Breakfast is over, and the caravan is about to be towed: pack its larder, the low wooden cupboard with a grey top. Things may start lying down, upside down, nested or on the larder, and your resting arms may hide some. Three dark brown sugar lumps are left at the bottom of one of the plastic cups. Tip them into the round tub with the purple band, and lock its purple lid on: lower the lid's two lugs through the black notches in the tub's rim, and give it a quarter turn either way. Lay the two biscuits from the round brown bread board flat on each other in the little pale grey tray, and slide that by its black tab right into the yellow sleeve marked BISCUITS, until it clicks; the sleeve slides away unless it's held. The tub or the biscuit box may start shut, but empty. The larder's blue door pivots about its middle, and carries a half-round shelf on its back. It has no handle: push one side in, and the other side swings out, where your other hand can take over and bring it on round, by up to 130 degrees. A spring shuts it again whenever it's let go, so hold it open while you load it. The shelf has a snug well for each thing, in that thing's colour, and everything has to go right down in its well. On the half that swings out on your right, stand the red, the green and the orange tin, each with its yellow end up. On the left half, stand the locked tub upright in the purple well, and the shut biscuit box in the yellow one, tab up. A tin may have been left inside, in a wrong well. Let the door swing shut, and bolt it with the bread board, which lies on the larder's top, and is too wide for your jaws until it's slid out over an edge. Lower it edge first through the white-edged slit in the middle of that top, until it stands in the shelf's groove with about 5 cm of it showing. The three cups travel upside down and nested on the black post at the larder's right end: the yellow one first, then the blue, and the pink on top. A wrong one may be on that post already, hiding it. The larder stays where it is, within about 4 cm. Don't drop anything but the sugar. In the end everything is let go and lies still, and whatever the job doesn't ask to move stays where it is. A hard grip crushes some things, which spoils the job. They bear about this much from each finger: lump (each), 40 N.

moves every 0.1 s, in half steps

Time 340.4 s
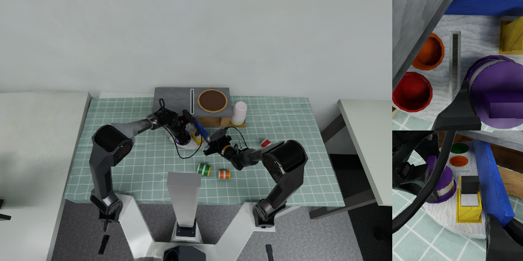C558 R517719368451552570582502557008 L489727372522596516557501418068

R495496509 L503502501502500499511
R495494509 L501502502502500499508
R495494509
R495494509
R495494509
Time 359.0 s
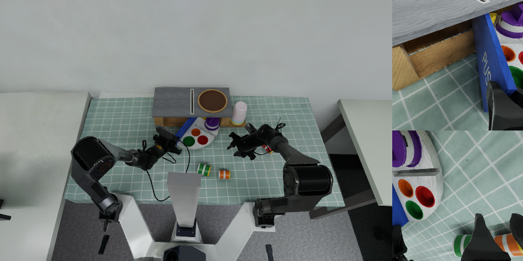C558 R545717352461591517566540437034 L484720370545551573585501447008

R507522421460526513505
R506520421460526513500
R503520420461526515500
R501520421461526515500
R497518421460526517506
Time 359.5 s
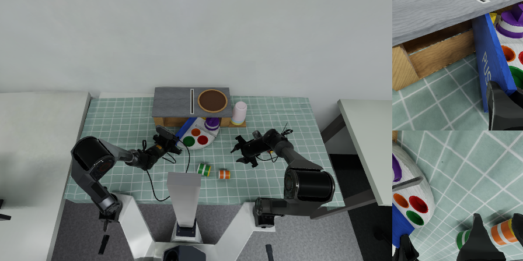C558 R548718346458590514548535420039 L484720370545551573585501447008

R495516422460526517506
R492514425461526517505
R490514426462524518500
R486514428462524518500
R485512428462522518500
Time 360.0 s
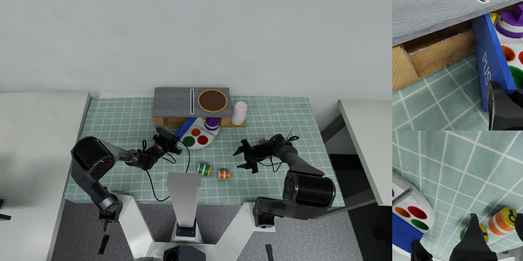C558 R550718341454588513527527408045 L484720370545551573585501447008

R482512432464520518506
R480512432465518519506
R475512432464522522500
R473512431462524523500
R473510437467518519500
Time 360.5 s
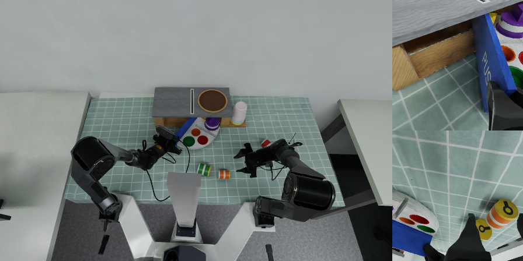C558 R550719336449585512508518402050 L484720370545551573585501447008

R473512442470514517500
R470514445470512517500
R469518444470512517500
R468518446470512517500
R472520449471512514500
